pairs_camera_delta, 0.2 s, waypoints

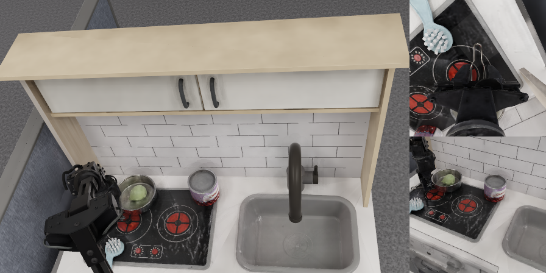R -205 171 1053, 14 64 76, -72 -46 52, 22. Camera 902, -16 -64 -75

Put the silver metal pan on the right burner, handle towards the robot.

position x=-3 y=-12 z=-6 rotation rx=-0.1 ry=-0.3 rz=-0.3 grip=-22
